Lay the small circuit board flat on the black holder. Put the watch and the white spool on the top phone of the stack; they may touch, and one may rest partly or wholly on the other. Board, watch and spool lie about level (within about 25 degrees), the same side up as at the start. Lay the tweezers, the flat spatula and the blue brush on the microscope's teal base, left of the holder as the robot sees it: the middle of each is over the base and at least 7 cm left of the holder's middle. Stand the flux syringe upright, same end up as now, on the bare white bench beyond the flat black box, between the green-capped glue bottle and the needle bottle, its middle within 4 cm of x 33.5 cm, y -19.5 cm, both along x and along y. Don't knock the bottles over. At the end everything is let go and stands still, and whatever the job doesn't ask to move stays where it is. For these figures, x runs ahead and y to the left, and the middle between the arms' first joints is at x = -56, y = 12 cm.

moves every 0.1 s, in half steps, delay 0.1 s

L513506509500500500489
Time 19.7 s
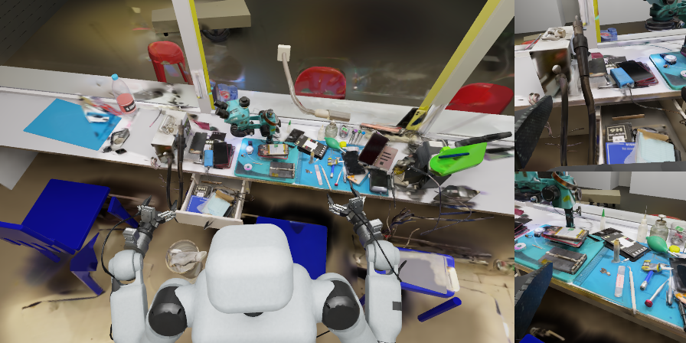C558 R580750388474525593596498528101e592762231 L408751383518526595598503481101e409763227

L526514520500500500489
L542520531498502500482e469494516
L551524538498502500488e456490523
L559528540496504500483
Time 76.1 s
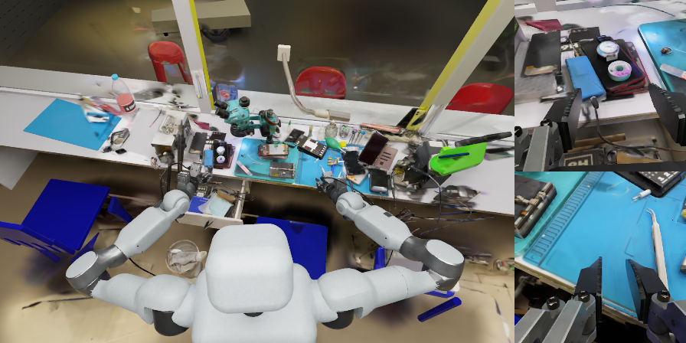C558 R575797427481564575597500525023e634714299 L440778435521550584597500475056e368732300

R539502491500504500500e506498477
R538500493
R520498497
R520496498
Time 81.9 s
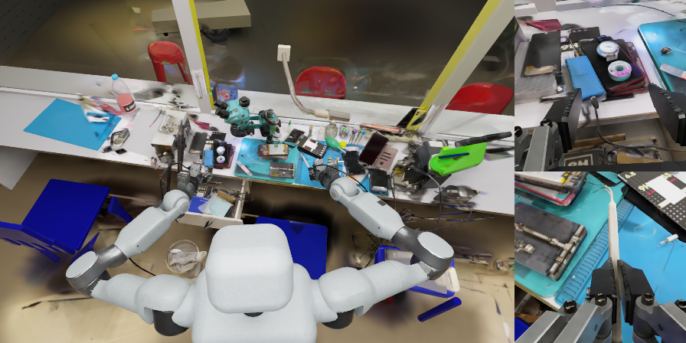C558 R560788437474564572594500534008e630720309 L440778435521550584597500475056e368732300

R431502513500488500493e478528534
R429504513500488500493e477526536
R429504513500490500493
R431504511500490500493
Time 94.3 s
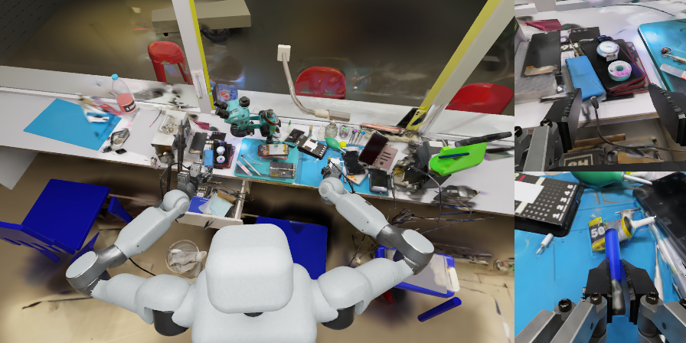C558 R589795444522564573596500471013e624731314 L440778435521550584597500475056e368732300

R430486505500476500490
R424492504500470500490
R430496501500468500490e500506496
R432498501500468500490e500508496
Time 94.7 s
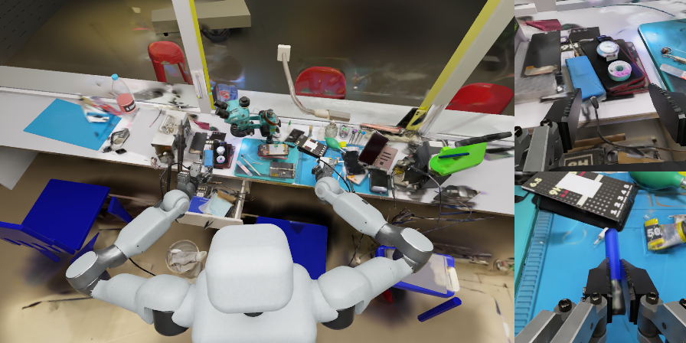C558 R573793445507564577600499492013e624731315 L440778435521550584597500475056e368732300

R434502501500470502490
R430502501500470502490
R432502501500470500490
R434500505500470500490
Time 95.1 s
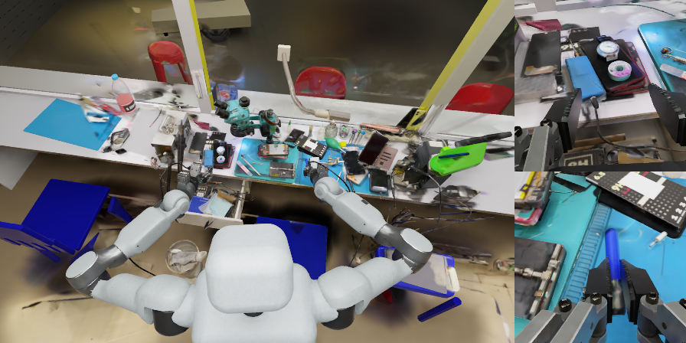C558 R560793445491564577599500512013e623731316 L440778435521550584597500475056e368732300

R434502505500470500490
R434502505500470498490
R434502505500470498490
R434500505500470500490
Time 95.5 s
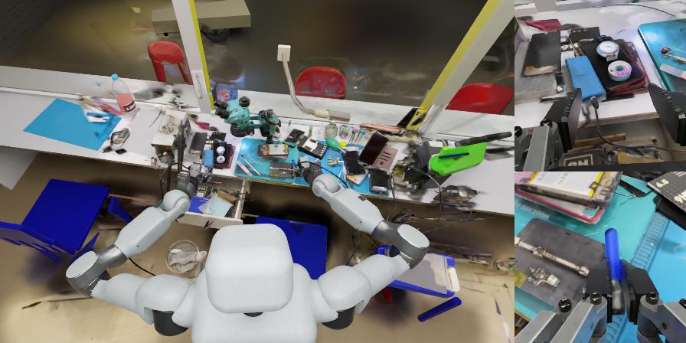C558 R543793445471564572593500538013e621731320 L440778435521550584597500475056e368732300

R438502505498470500490
R438502507498470500490
R436500509500470500490
R436502507500470500490
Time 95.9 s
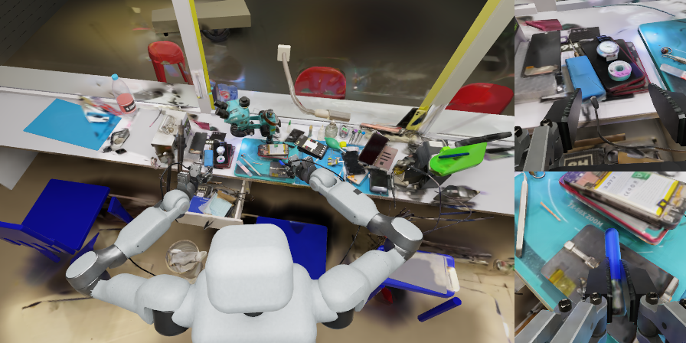C558 R530793445457564564583501556013e618730325 L440778435521550584597500475056e368732300

R438502507500472500490
R440500508502472500490
R445500510500476500490e469484542
R451502510500482498490e469486540
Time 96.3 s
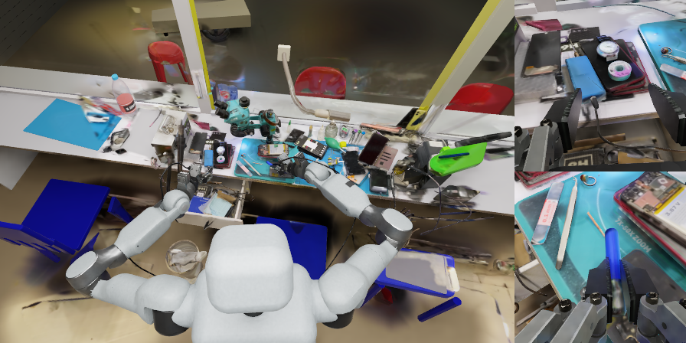C558 R515793445443564553569501573013e612729333 L440778435521550584597500475056e368732300

R459506509502488498490
R462514505500492500490
R472522504
R480520503
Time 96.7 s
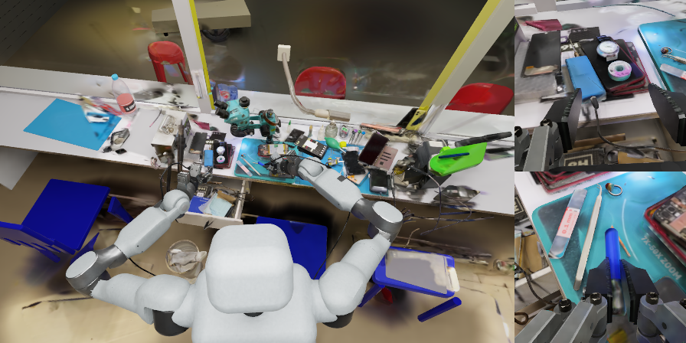C558 R506795446439564548562500578013e607729339 L440778435521550584597500475056e368732300

R492516503
R494520500
R496522502
R496520498e494496506
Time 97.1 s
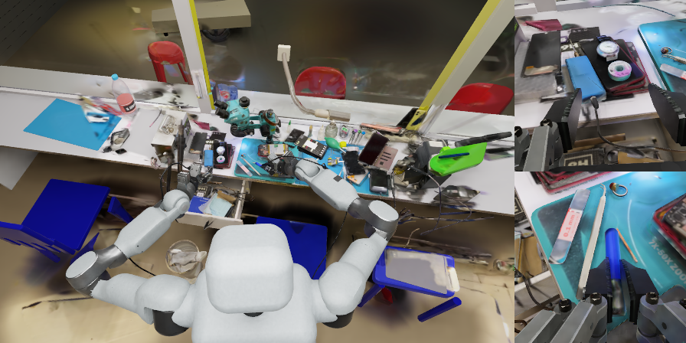C558 R503798447439564548562500579013e604730340 L440778435521550584597500475056e368732300

R500518500e496494506
R502514502
R502512504
R502516502
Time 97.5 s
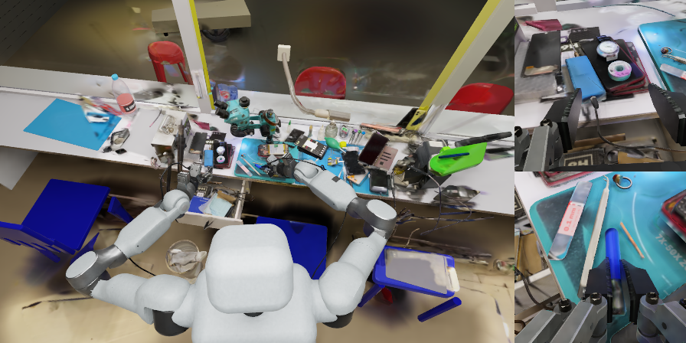C558 R503800447439564548562500578013e604730341 L440778435521550584597500475056e368732300

R502520500
R502516498
R502508500500498500514
R502504500500498500514
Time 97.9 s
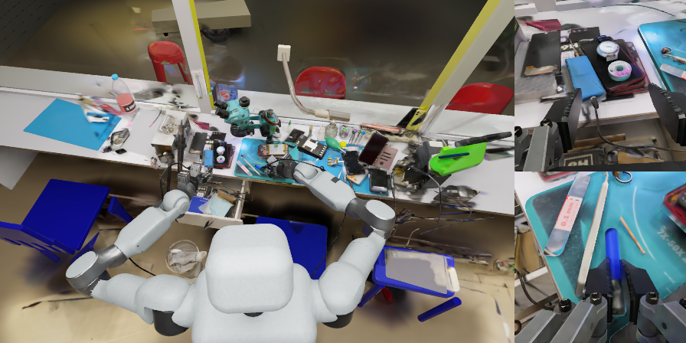C558 R503802447439564547562500579013e603731341 L440778435521550584597500475056e368732300

R502504502500500500511
hold
hold
hold
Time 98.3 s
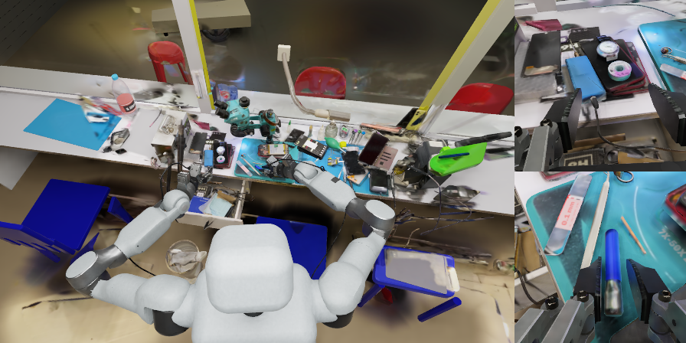C558 R503803447439564547561500579024e603730341 L440778435521550584597500475056e368732300

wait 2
R504482498
R506464496
R517444491500500500511
R525434484502500500511
R532444476502500500518
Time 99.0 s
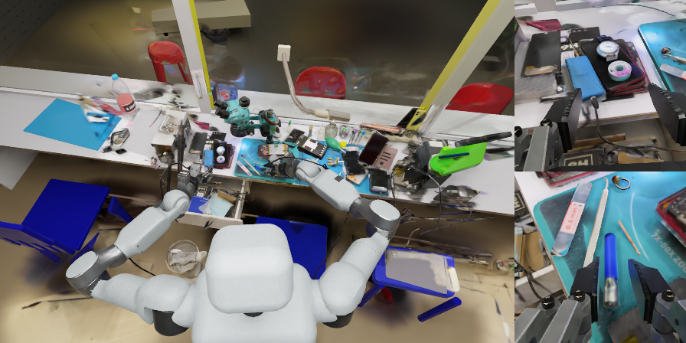C558 R507795445440564547562500579033e608727339 L440778435521550584597500475056e368732300

R532458468500500502512
R532470470500500502507
R530472474
R524476474
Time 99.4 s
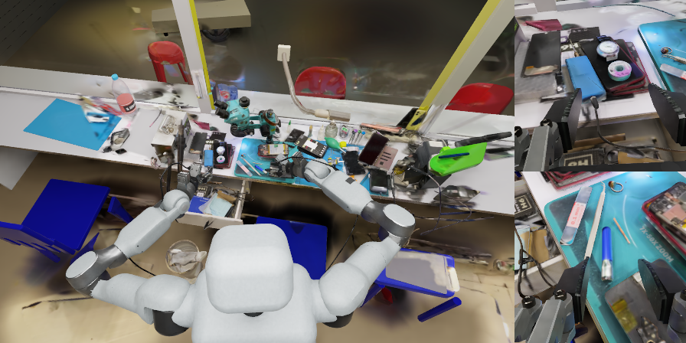C558 R514789439439564547562501579044e615723333 L440778435521550584597500475056e368732300

R520478478
R511486487e513478491
R511486489e512476493
R513488489
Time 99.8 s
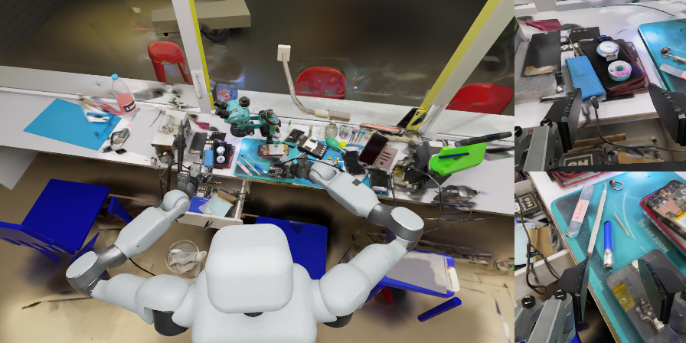C558 R516786436439563547562501579044e618721330 L440778435521550584597500475056e368732300

R511490491
R507490491
R509490489
R511492491
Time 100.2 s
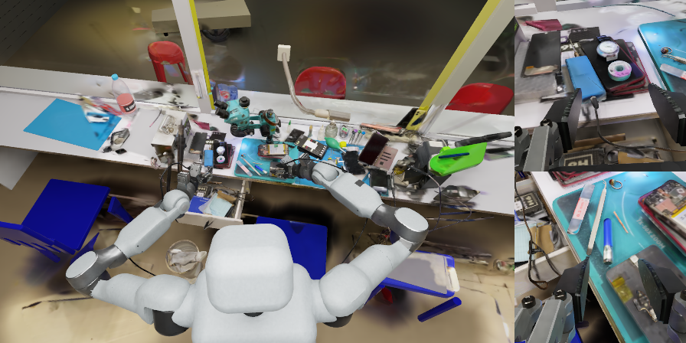C558 R519784435439563547562501579044e620719328 L440778435521550584597500475056e368732300

R509492491
R509490491e508482493
R506492494e506480498
R504496498
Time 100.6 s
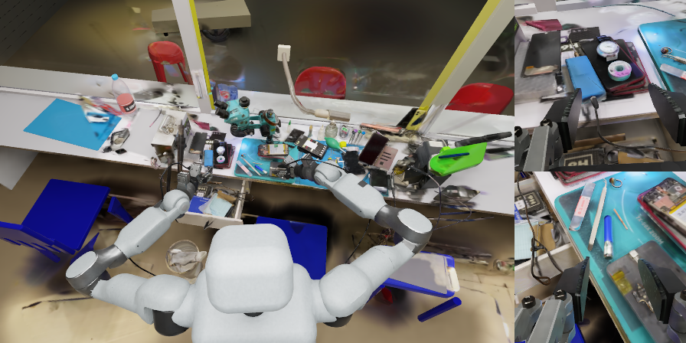C558 R520783433439563547562501579044e621717327 L440778435521550584597500475056e368732300

hold
hold
R500496498
hold
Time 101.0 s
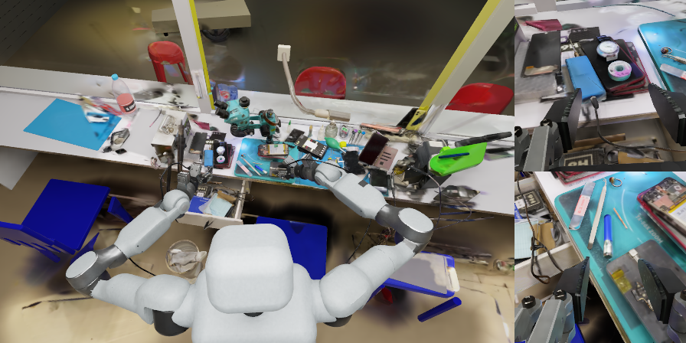C558 R521783433439564547562501579044e622716327 L440778435521550584597500475056e368732300

hold
hold
hold
hold
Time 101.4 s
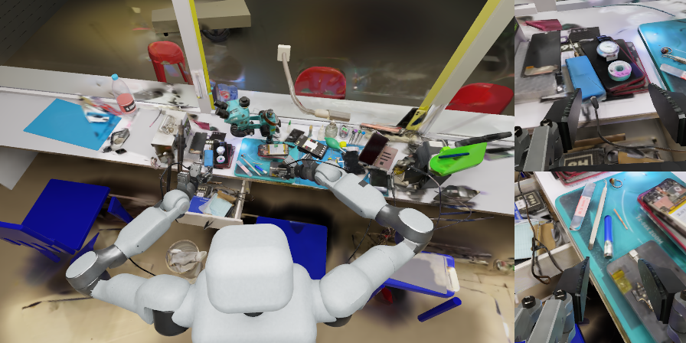C558 R521783433439563547562501579044e622716326 L440778435521550584597500475056e368732300

hold
hold
hold
hold
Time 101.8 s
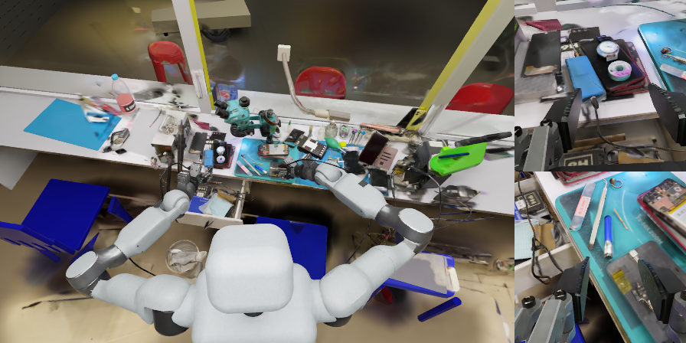C558 R521783433439563547562501579044e622716326 L440778435521550584597500475056e368732300

hold
hold
hold
hold
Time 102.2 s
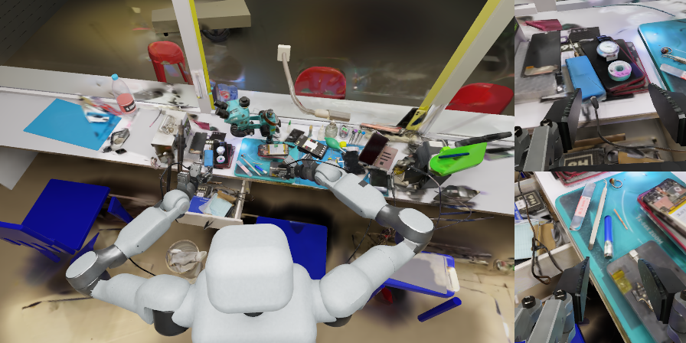C558 R521783433439563547562501579044e622716326 L440778435521550584597500475056e368732300

done
